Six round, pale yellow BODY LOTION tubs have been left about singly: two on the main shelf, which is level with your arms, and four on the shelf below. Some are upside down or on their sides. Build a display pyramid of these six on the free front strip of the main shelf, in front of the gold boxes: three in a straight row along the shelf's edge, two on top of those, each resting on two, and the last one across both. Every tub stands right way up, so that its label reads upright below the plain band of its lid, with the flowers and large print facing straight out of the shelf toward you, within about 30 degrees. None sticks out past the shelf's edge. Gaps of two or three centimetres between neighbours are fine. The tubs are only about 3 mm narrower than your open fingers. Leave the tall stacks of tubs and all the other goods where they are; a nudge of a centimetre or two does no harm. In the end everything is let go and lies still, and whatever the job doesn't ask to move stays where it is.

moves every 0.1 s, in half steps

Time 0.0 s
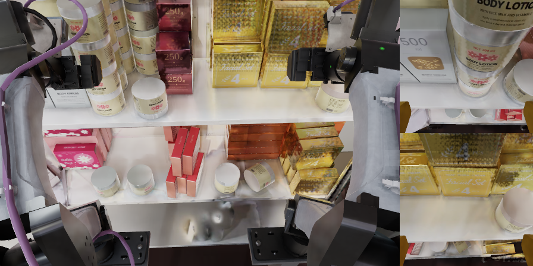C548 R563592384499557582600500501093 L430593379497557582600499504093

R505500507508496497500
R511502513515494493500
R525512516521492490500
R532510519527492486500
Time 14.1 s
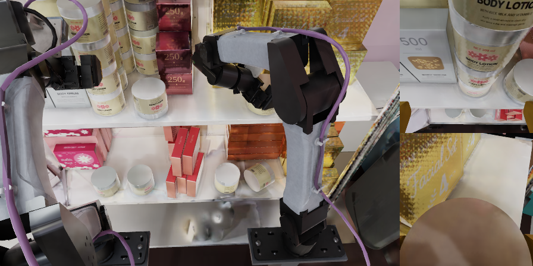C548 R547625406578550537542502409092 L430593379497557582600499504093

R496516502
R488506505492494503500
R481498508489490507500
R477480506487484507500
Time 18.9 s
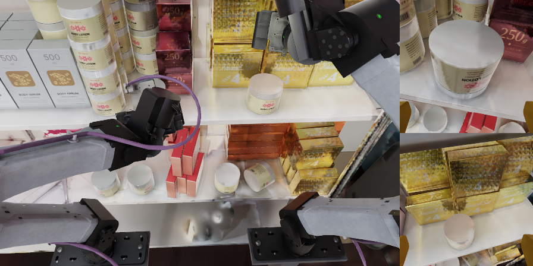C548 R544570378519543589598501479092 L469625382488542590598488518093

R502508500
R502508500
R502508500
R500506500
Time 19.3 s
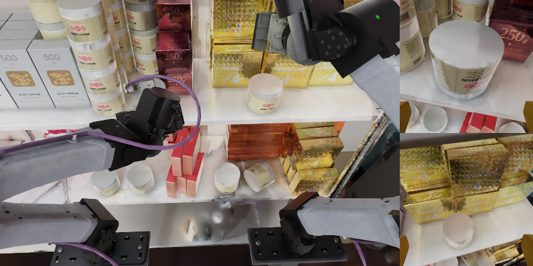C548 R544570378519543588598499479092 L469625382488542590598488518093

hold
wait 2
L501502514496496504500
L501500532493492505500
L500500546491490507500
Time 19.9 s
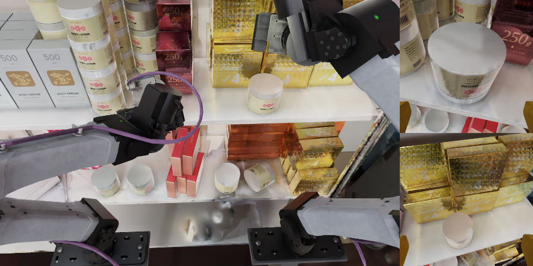C548 R544571378519543588598499479092 L469625385484543589597491522093

L498502548491488507500
L496506544492490505500
L498508542492490505500
L497510538492492505500
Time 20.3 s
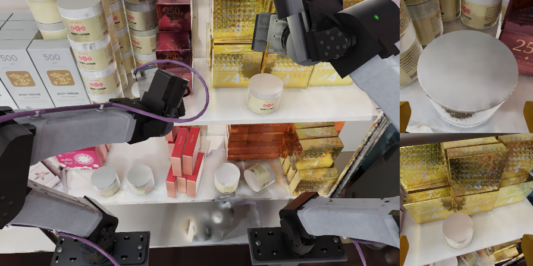C548 R544571378519543588598499479092 L468626393476547585596496529093

L497508534494494503500
L495506530494494503500
L496506528496494502500
L500506518
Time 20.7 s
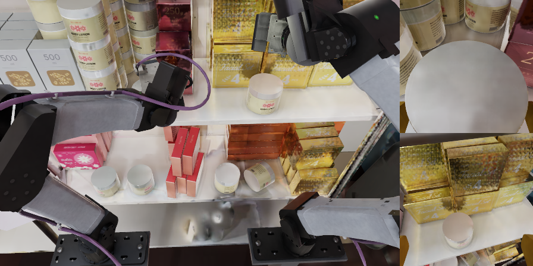C548 R544571378519543588598499479092 L466627398471548583594498534093

L497508516496498502500
L497504516496498502500
L496504520496496502500
L501504512
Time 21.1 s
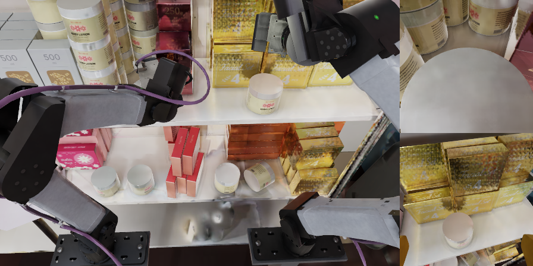C548 R544571378519543588598499479092 L465628400469549581593499536093

L499506510
L497508510496498502500
L495508514
L497508512496498502500
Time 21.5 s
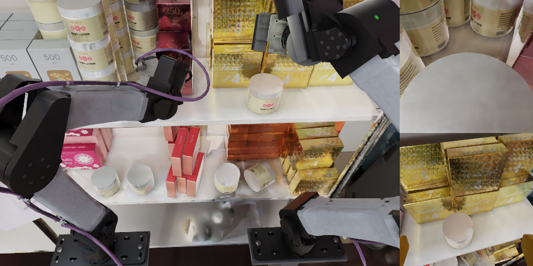C548 R544571378519543588598499479092 L464628402467549580592500538093

L499506508
L502504504
L502504502
L502504500
L502504500
L504504500
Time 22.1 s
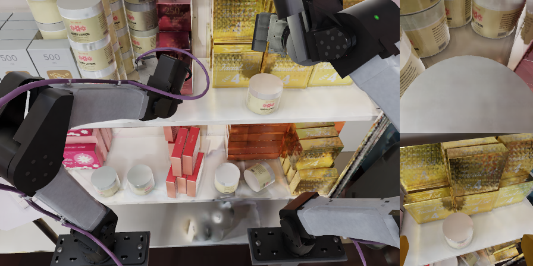C548 R544571378519543588598499479092 L464628403466550580592500539093

L502504500
L502504498
L502504498
L500504498
L500504498
L502504498
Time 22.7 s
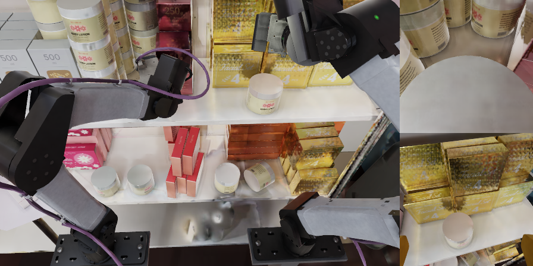C548 R544571378519543588598499479092 L464628403466550580592500539093

hold
L502502498498502500480
L502502500500500500480
L502502500500500500484
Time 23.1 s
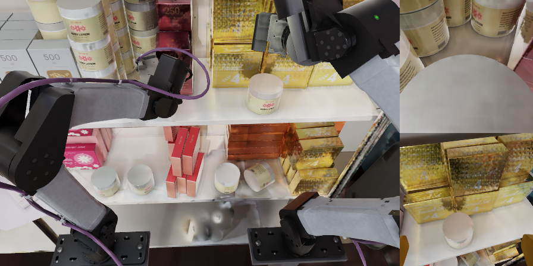C548 R544571378519543588598499479092 L464629403466550580592500539090

L500502500500500500484
L500500500500500500484
L498474498504498498490
R500500500500500502500 L496448498508496499490
R496500502501500506500 L499428494511496493490
R490500503503498512500 L501410492513496487490
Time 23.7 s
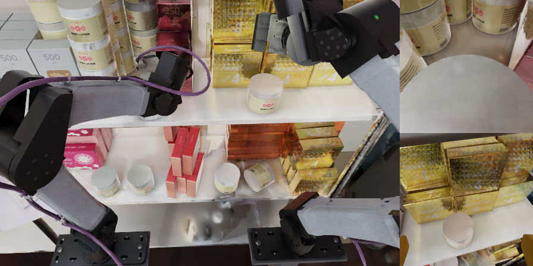C548 R544571378519543588598500479092 L464628402466553577592504538090

R479502506504494522500 L507400493516500475490
R467504509507490531500 L514390495521504464490
R457506512510484541500 L518386498524506452490
R449508514512482547500 L520386498523508446490
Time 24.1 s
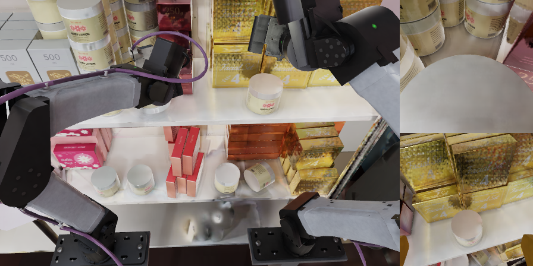C548 R542574378513544589598510481092 L466620400476557578593492535090

R444506515512480551500 L520378500525506442490
R440502517511480553500 L522370502528506438490
R440500517511478555500 L528364504530508436490
R438498515513478555500 L530360505532508435490
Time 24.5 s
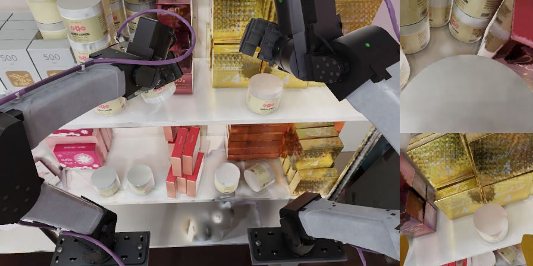C548 R536578379499543590594531486092 L469610400492559580590469532090

R441494513513478553500 L534354507536508435490
R441490511514478551500 L537348509540508435490
R443486511514478551500 L541344510544506436490
R443486511514478551500 L541340512546506434490
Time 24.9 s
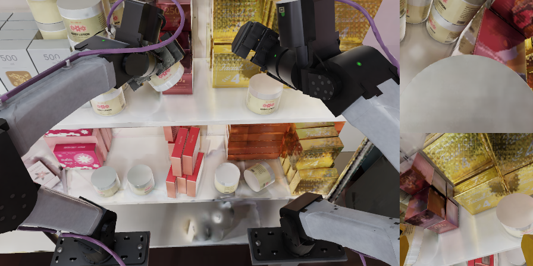C548 R531581380485539591586550493092 L473601400507556582581448528090

R453480508513480539500 L529356511543504446490
R453478508512480543500 L533356511545504442490
R449478508514478547500 L535354511546502438490
R445484505513474553500 L539358511546500432490
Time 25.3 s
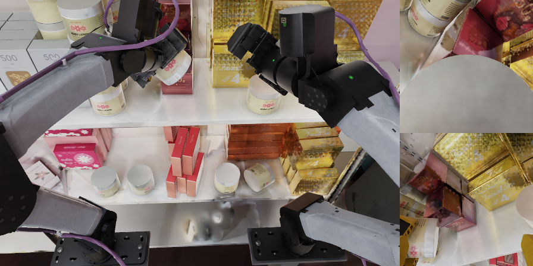C548 R527584381475534591576565497092 L477597401516552584570434527090

R442482503513472557500 L541362512547498428490
R442474501515470560500 L539364509547496424490
R442470499517470562500 L536372507547492424490
R442468495517468562500 L534384503547492426490
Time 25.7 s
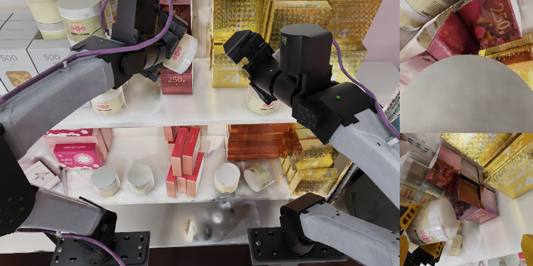C548 R521588382461525588558581503092 L481592403523542588550418526090

R444464493517468562500 L530390503545490426490
R449462489517466562500 L528390500545490424490
R453458488517466562500 L524386500545488424490
R457460484517464560500 L522392500543486423490
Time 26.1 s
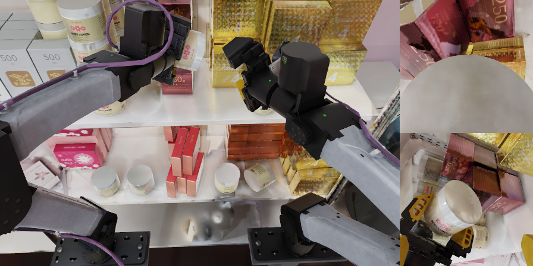C548 R516591382448513584534594507092 L487593403528533590528407526090

R460460480517464560500 L518402500539484425490
R466464481515468554500 L516414497534484429490
R470466479514470545500 L514426497532486435490
R478458482515476533500 L508424499531488447490
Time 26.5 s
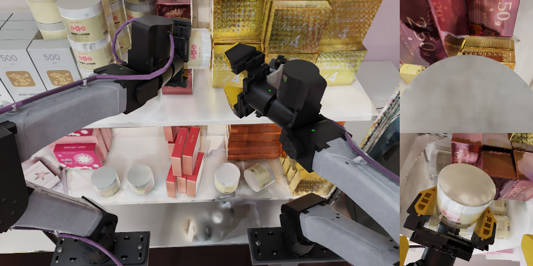C548 R513593381439500579511599508092 L490594403529526592506403525090

R479460490512480525500 L506428499528492458490
R480464498511484517500 L506430499527494466490
R482472498509486511500 L504432498527496472490
R482480504505488507500 L504434498526496476490
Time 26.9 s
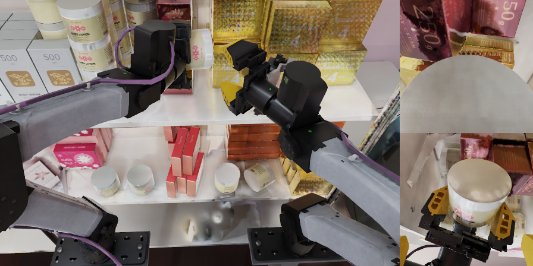C548 R512591382437494577503599510092 L491595403529525592499403526090

R480478504506488505500 L502434498526496480490
R479474506506488503500 L500434498526498480490
R477468506508488503500 L500434498526498482490
R477456506510488503500 L500436498524498482490
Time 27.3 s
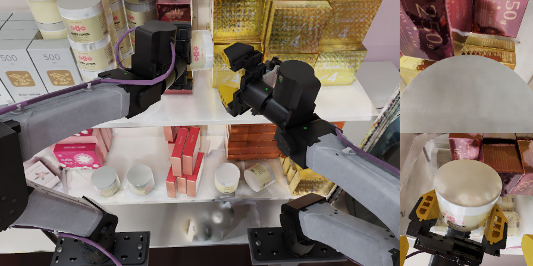C548 R511595384437499577504600504092 L492595403529525592499404526090

R480448502514488505500 L500436498524498482490
R482442498516488505500 L500436498524498482490
R484448495516488505500 L500436498524498482490
R485446491518488506500 L500436498524498482490
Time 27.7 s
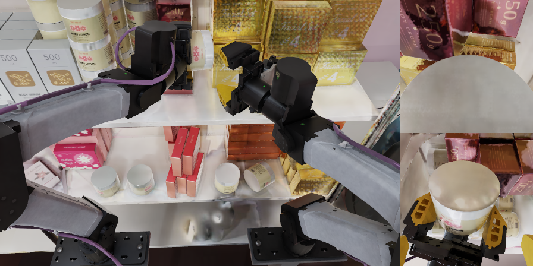C548 R510595385436500577504600503092 L492595403529525592499404526090

R485446491518490506500 L500436498524498482490
R485448493516490505500 L500436498523498484490
R489456493514492503500 L500436500523498484490
R492472495510494503500 L498438500523498484490
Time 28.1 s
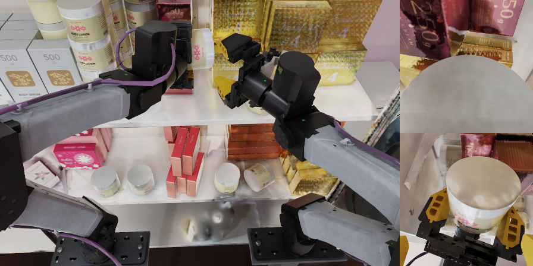C548 R509589385434494575501600509092 L492594403530522593497403524090

R494490495504496500500 L498444500521498486490
L498454498517498489490
L500466500511500493490
L500482500506500497490
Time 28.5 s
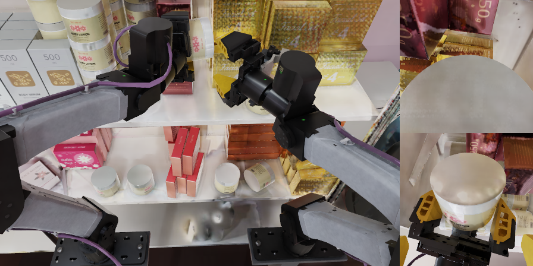C548 R508588385433493574501599511092 L492588402529513595492402516090

L500494502
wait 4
R500504502
R500504502
R500504502
hold
hold
hold
R491496513498498498500
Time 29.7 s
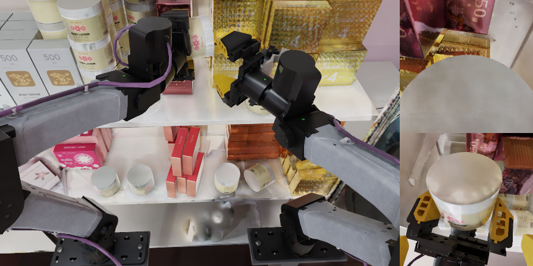C548 R508588385433493574501599511092 L492587402530512595492402515090

R480488526
R471482538496496498500
R468488543494496497500
R474494542494498497500
